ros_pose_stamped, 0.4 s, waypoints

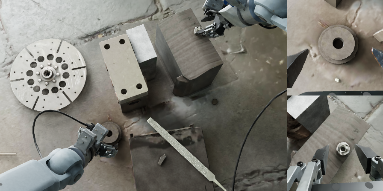R 571 -250 283, 32 39 -87, 77 -64 -1, 46. L 371 126 54, 33 -38 -86, -77 -64 0, 100. Camera 141 58 1331, 25 -7 -97, -28 -96 0
right_pose: {position: {x: 0.5708, y: -0.2504, z: 0.2829}, orientation: {x: -0.875, y: -0.408, z: -0.234, w: 0.112}}
right_gripper: {position: 0.0465}
left_pose: {position: {x: 0.3715, y: 0.1263, z: 0.0539}, orientation: {x: 0.875, y: -0.408, z: 0.237, w: 0.109}}
left_gripper: {position: 0.1001}

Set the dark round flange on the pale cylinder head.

right_pose: {position: {x: 0.5711, y: -0.2534, z: 0.2830}, orientation: {x: -0.876, y: -0.408, z: -0.234, w: 0.110}}
right_gripper: {position: 0.0471}
left_pose: {position: {x: 0.3850, y: 0.1114, z: 0.0055}, orientation: {x: 0.875, y: -0.408, z: 0.237, w: 0.110}}
left_gripper: {position: 0.1011}
